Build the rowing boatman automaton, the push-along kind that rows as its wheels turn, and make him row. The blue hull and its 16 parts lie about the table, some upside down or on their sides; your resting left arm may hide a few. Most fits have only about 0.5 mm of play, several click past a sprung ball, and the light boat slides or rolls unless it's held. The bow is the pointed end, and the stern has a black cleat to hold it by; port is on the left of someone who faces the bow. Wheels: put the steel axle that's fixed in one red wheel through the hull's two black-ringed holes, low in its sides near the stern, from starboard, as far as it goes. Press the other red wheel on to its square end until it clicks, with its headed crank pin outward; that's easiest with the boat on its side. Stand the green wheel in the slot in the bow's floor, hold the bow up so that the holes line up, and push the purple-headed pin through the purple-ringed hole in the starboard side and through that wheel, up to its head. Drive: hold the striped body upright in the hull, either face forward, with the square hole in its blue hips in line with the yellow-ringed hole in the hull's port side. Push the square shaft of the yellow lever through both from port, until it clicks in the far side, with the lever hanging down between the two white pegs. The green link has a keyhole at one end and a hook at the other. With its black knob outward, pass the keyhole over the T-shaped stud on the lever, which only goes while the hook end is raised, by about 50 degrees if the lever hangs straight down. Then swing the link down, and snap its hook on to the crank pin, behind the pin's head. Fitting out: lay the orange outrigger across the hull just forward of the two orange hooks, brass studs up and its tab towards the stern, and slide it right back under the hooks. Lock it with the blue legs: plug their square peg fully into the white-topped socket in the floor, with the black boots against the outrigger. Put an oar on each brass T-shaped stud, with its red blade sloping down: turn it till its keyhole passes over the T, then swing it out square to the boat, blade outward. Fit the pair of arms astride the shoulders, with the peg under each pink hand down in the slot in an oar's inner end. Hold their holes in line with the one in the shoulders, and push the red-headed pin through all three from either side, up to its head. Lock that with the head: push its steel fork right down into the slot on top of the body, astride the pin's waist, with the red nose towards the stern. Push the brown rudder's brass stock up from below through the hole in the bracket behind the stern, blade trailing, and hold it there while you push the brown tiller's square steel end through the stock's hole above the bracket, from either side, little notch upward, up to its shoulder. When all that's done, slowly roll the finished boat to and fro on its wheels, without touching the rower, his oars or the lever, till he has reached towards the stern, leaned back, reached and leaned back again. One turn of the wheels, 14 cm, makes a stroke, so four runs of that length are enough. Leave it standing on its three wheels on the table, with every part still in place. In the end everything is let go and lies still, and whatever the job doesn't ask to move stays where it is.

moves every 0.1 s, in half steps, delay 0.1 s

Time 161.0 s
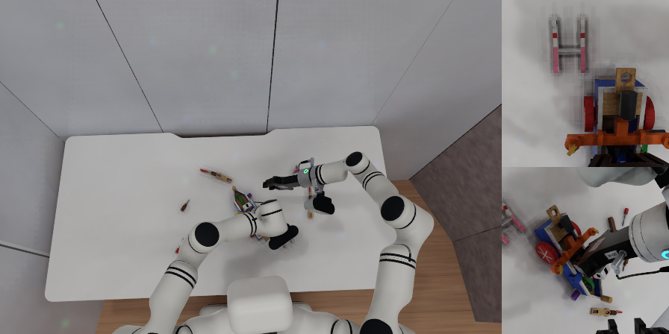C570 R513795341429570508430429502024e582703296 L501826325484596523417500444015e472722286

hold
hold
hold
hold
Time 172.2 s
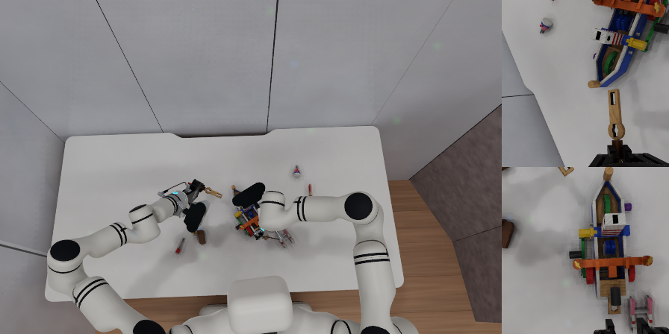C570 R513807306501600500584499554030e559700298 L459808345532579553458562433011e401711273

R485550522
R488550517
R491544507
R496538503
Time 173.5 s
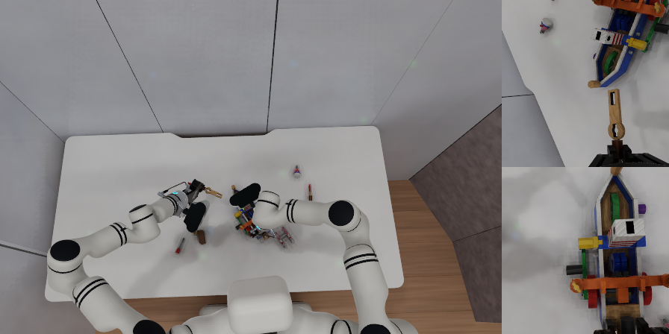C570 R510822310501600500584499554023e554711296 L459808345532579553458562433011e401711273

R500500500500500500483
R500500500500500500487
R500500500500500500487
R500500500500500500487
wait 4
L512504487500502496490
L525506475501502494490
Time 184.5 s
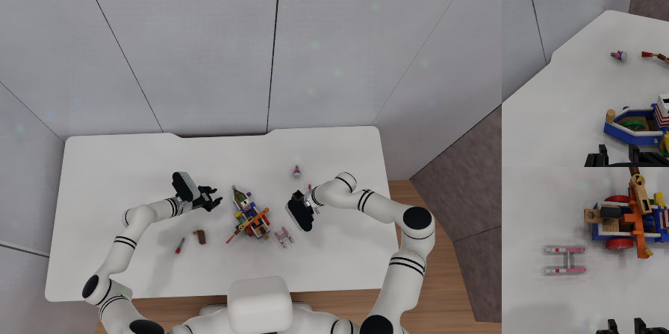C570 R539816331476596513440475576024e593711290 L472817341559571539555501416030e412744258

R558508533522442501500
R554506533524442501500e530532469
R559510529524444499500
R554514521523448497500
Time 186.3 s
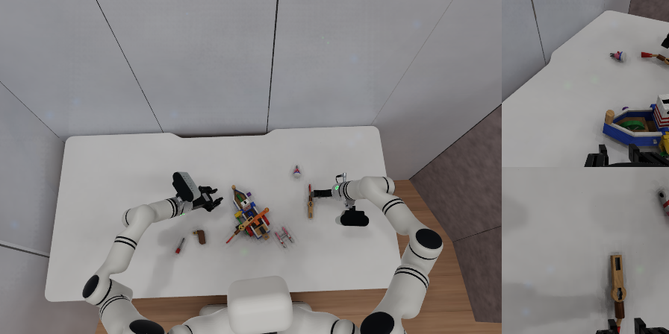C570 R556826341463591520407463495024e599725281 L473817340559570539555500416030e412744258

R486534500
R488528503
R487516505
R488510503
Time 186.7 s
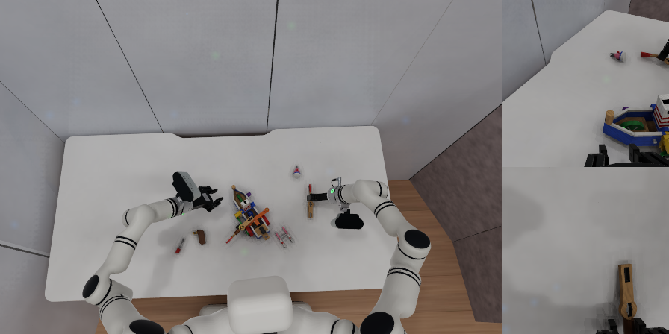C570 R554833341463591520407463495024e595730281 L473817340559570539555500416030e412744258

R494504503
R498500504
R498498504
hold
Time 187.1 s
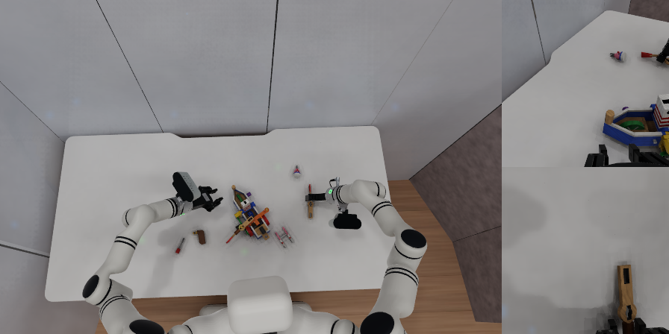C570 R553834341463591520407463495024e593731282 L473817340559570539555500416030e412744258

hold
hold
R498498502502498500476
R500500502502498500475
R502500500500500500487
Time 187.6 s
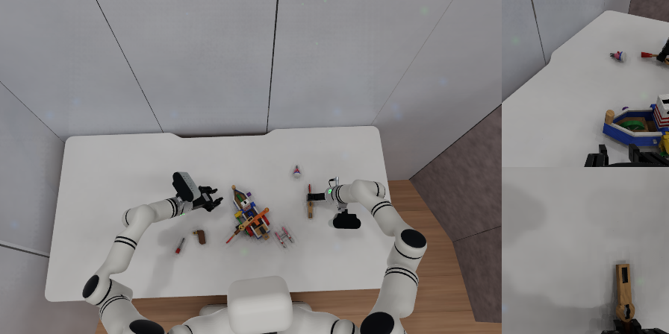C570 R552834341463591520407463494012e593731282 L473817340559570539555500416030e412744258

R502500500500500500489
R500500500500500500489
R500500500500500500489
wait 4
R500496500
R500490500
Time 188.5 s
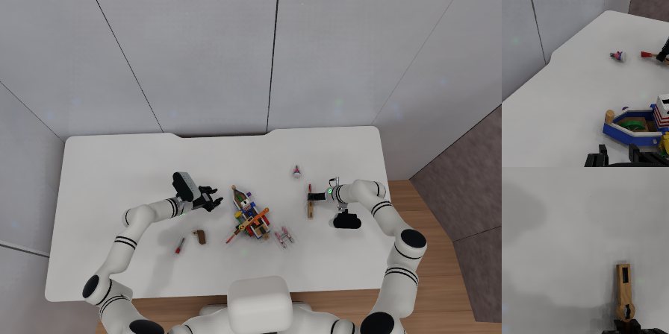C570 R552834341463591520407463494012e593730282 L473817340559570539555500416030e412744258

R502480500
R506472501
R512456499
R516444498
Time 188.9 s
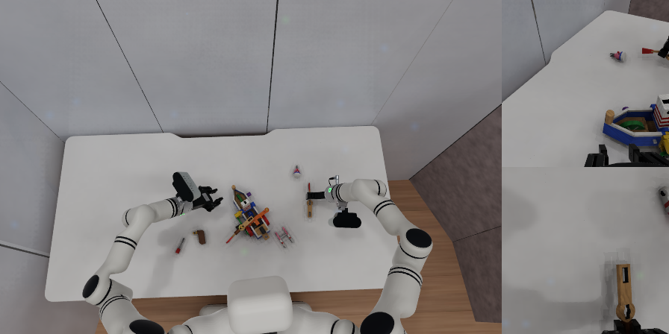C570 R551829341462590520408462495012e596727282 L473817340559570539555500416030e412744258

R523436497
R527432495
R525448497
R520466498
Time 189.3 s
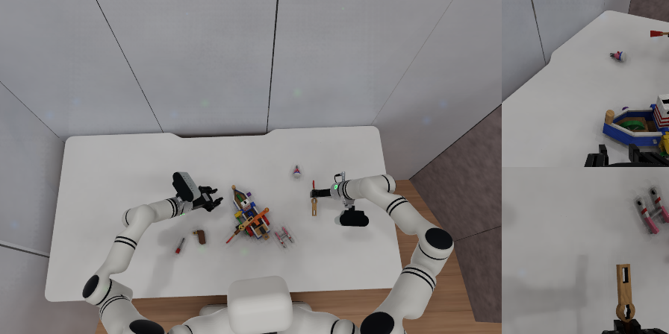C570 R554816340462590520408462494012e603719281 L473817340559570539555500416030e412744258

R510484499
R506494501
hold
hold
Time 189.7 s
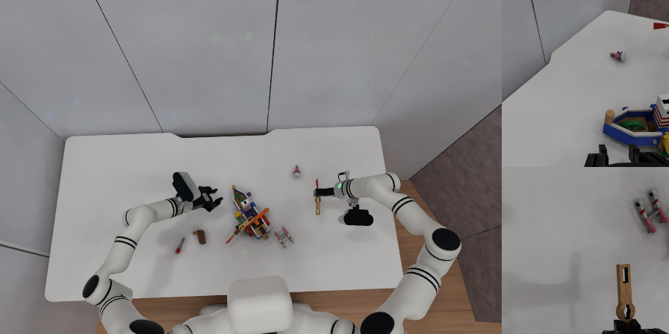C570 R556813340463591520407463494012e606716280 L473817340559570539555500416030e412744259

L508500503
L515500508
L530500520
L543500531
L545504530
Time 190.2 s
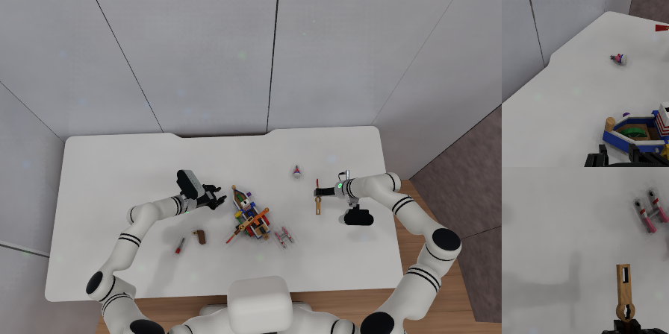C570 R556813340463591520407463494012e606716280 L477817343559571539555500417030e414744261

L539508525
L526514517
L520516515
L514516514
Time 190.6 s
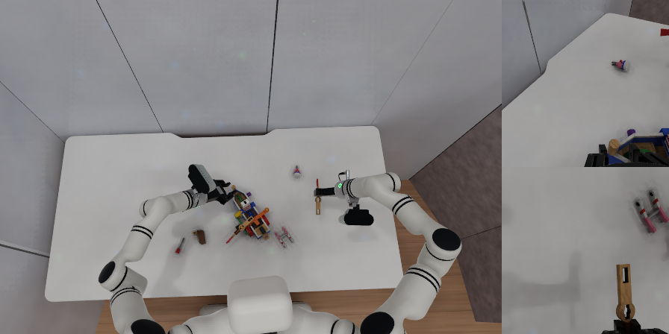C570 R556813340463591520407463494012e606716280 L484820347559571539555500416030e420745266

L514514514
L511510509
L509506505
L503502504
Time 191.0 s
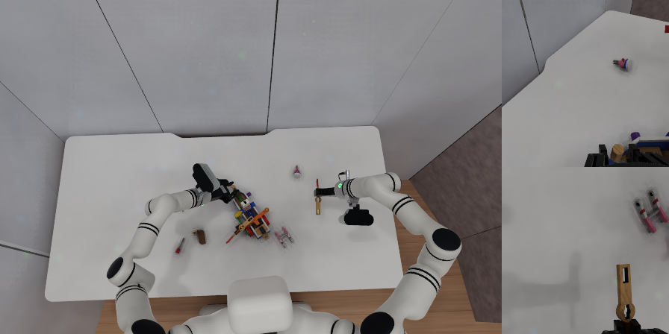C570 R556813340463591520407463494012e606716280 L487823349559571539555500416030e425745269

L502498504
L500498504
hold
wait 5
L500500500502500500470
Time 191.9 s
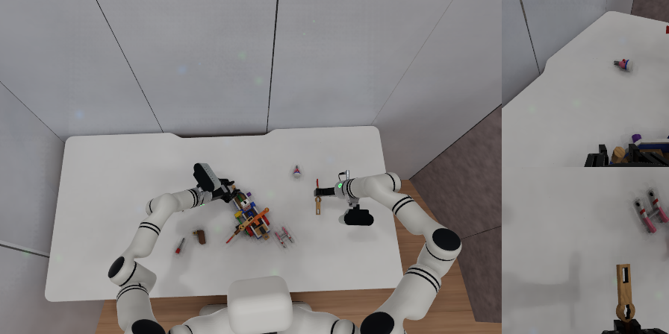C570 R556813340463591520407463494012e606716280 L487823349559571539555500416030e425745269

L500500500502500500470
L498502498500502500483
L498502498500502500490
L498502500500500500490
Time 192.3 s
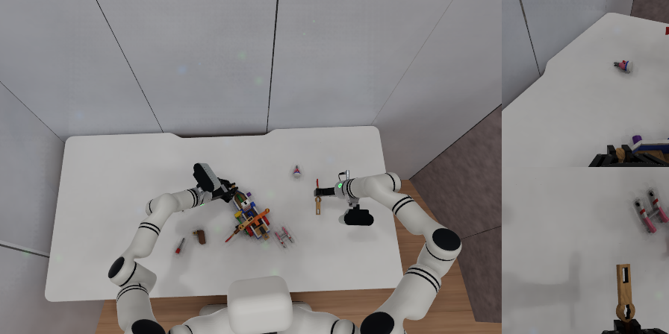C570 R556813340463591520407463494012e606716280 L487822349560570539555500416012e425745269

L500500500500500500490
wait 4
R480502496498500500490
R461502493494498501490
R415502490490492503490
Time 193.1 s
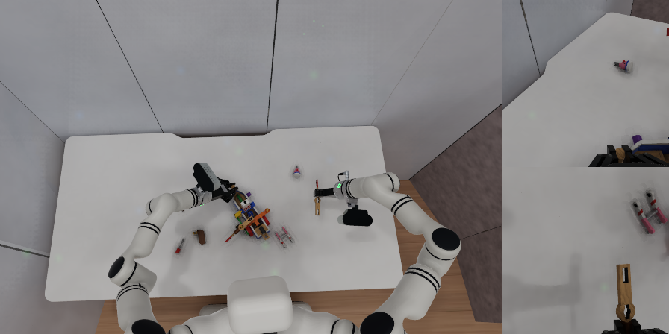C570 R554814339463591519407463496012e604716281 L487822349560570539555500416012e425745269

R381504484486492502490
R356504479486490502490
R354504478484490502490
R367506480486490502490
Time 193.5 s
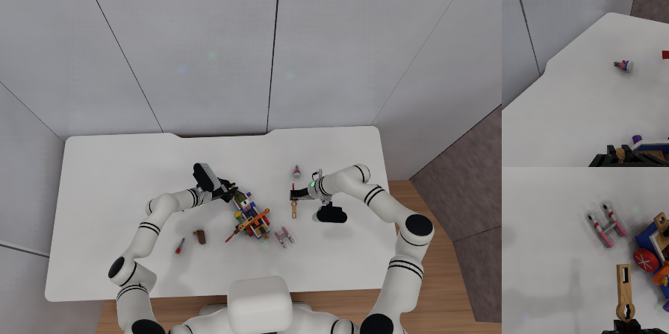C570 R532814336461592508408461497012e591718289 L487822349560570539555500416012e425745269

R384508480488492503490
R427514485492494501490
R461516489496496502490e458522499
R487514494
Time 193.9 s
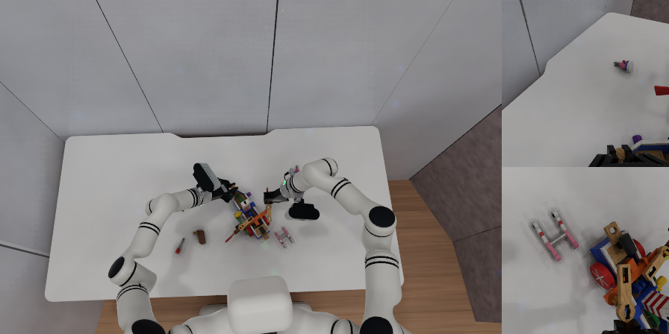C570 R514816334460591500409460496012e574721294 L487822349560570539555500416012e425745269

R499514494
R502510496
R500506498
hold
